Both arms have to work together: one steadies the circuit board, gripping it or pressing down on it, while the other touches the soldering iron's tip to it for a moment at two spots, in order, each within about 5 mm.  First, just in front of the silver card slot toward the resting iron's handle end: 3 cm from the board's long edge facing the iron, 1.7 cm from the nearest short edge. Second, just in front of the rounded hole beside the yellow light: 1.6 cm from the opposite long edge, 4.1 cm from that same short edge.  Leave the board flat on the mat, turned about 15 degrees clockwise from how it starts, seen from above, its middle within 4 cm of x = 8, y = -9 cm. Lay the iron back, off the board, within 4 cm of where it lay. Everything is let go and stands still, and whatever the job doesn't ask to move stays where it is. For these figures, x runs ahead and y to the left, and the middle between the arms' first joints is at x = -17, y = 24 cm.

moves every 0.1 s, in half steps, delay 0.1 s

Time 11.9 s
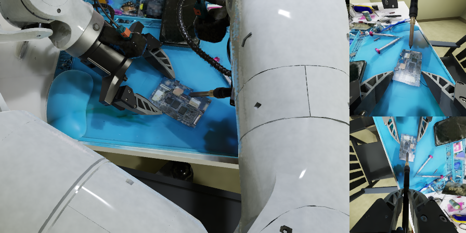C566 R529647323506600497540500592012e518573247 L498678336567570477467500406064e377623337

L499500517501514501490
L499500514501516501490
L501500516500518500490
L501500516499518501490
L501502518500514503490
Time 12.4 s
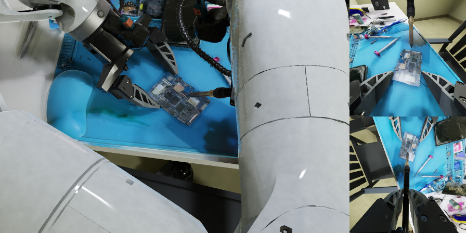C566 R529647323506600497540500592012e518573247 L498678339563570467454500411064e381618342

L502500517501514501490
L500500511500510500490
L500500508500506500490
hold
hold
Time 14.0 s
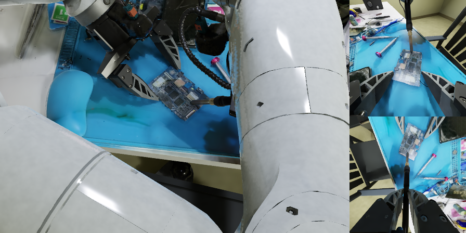C566 R530655323507600498540499592012e519573249 L499678342560570461446500416064e386613344

R501508499
R501506499
R500504500e499510501
R500504500e499510501
hold
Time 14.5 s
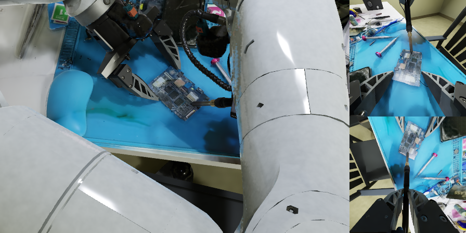C566 R530656323507600498540500592012e519573249 L498678342560570461446500416064e386613344

hold
hold
hold
hold
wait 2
R500494500
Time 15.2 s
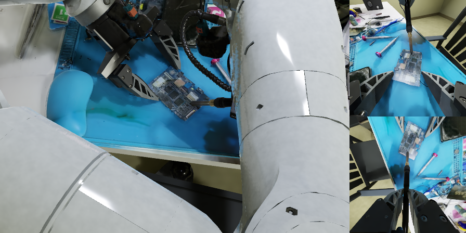C566 R530656323506600498540500592012e519574249 L498678342560570461446500416064e386613344

R500488500
R498486513
R496486525
R494492535
R493498539
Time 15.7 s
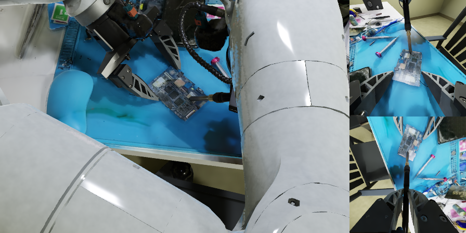C566 R530654325506600497540500592012e520573251 L499678342560570461446500416064e386613344

R495504530
R499508517
R501510507
R501508501
R503506500
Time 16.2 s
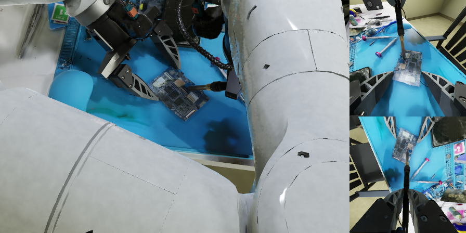C566 R529656330506600497540500592012e522572256 L499678342560570461446500416064e386613344

R503506500
R501504499
R500504500
hold
hold
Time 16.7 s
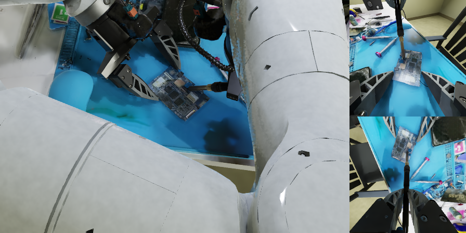C566 R530657330506600498540500592012e522572256 L499678342560570461446500416064e386613344

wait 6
R500496500
R500492500
R496494493503500506490
R493494490507500510490
R487506480511502520490
R481516477514500527490
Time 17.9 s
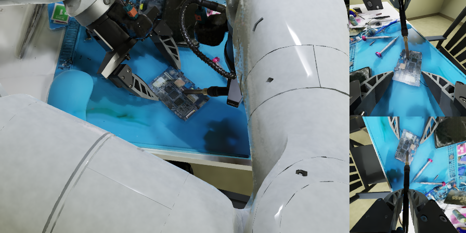C566 R528657327500600499539501592012e521573253 L498678342560570461446500416064e386613344

R489516480512502522490
R494512484508504514490
R499504496504502507490
hold
R503496503
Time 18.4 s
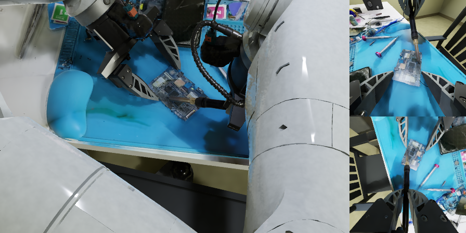C566 R525661323485599505540501592012e517576246 L498678342560570461446500416064e386613344

R501496504
R501496504
R500496503
hold
R499500499503500503490 L500500500500500500516
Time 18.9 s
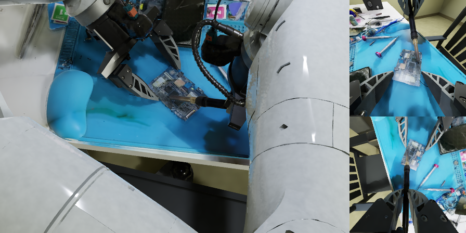C566 R525660323485599506540501592012e517576246 L498678342560570461446500416064e386613344

R496504496504500504490 L500500500500500500516
R495510488505500512490 L497496503500500500512
R489516483506500516490 L496490504
R490520477508502517490 L488478508
R488520475508502520490 L482466513
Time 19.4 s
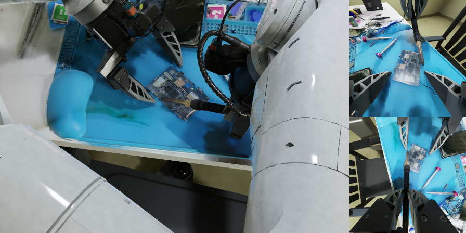C566 R523662321477597510538500592012e515578243 L498677342559570461445500416077e384613345

R490522477508502520490 L475448520
R488522478506502519490 L469438523
R485524484506502519490 L465430527
R482526489508502520490 L461428528
R480528496508502520490 L466438526
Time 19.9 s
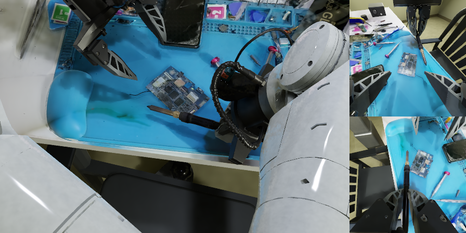C566 R519667317460590517538500592012e513580240 L490663346559570461445500416077e376611351

R479530501506502519490 L474450522
R477530505506500519490 L485472511
R477530505508500517490 L494488508
R484528504505500512490 L497498503
R489524502502500509490e512498519 L497500503
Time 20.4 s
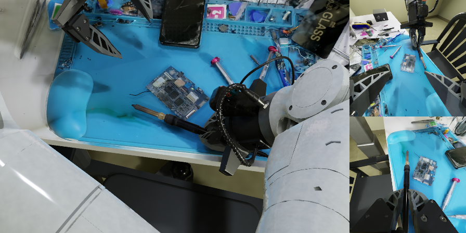C566 R513674318446581523539499592012e514583243 L486654350560570461445500416077e371609354

R494516503e509496516
R497516497
R497512500
R500508500
hold
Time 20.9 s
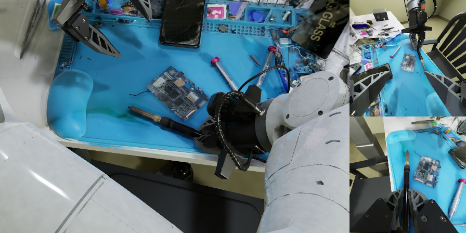C566 R512677318443579524539500592012e515583245 L486654350560570461445500416077e370609355

hold
hold
hold
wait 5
R499500499499500501516
R499500499499500501516
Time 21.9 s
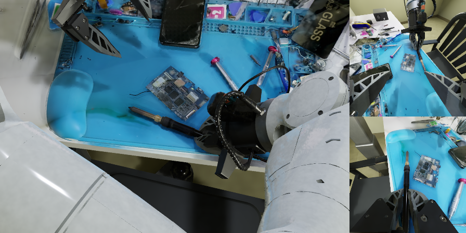C566 R512678318443579524539500592013e516583246 L486654350560570461445500416077e370609355

R500500500500500500513
hold
hold
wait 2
R500496500
R500494500
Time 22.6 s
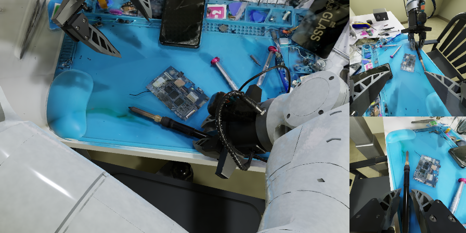C566 R512678318443579524539500592026e515582246 L486654350560570461445500416077e370609355

R501478499
R506464500
R516444499
R523432495
R530424494
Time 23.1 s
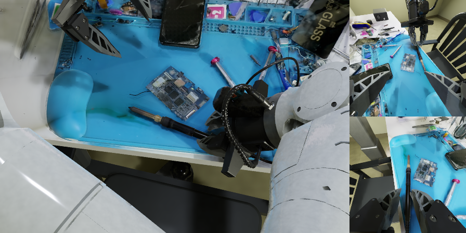C566 R514670316443579523538501592027e514581243 L486654350560570461445500416077e370609355

R531420493
R524438497
R517458501e500478494
R506480500e504480499
R501492501
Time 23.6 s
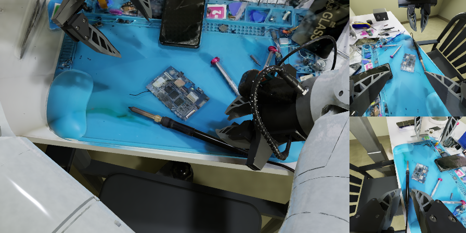C566 R520656314443579524539500592027e512579239 L486654350560570461445500416077e370609355

R498496504
R500494506
R500496506
R500496506
R498498504
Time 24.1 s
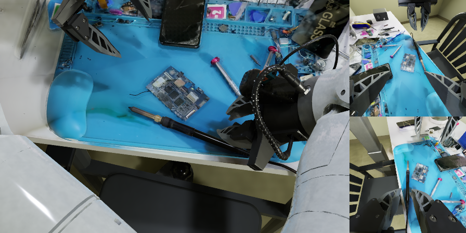C566 R520655314443579524539500592027e513578239 L486654350560570461445500416077e370609355

hold
hold
hold
hold
hold
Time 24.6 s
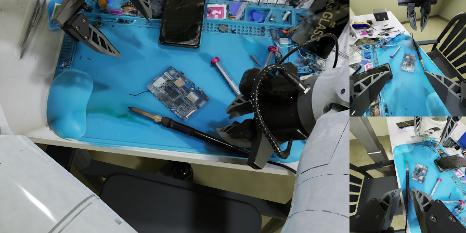C566 R520655315443579524539500592027e513578239 L486654350560570461445500416077e370609355

hold
hold
hold
hold
hold
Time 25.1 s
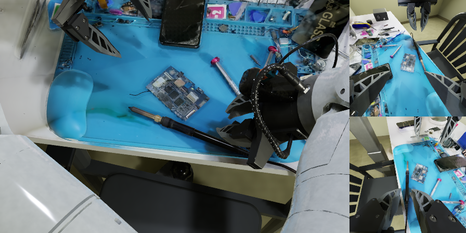C566 R520655315443579524539500592027e513578239 L486654350560570461445500416077e370609355

hold
hold
hold
hold
hold
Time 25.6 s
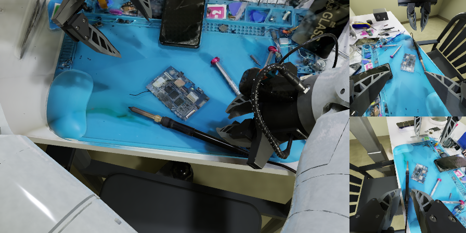C566 R520655315443579524539500592027e513578239 L486654350560570461445500416077e370609355

done
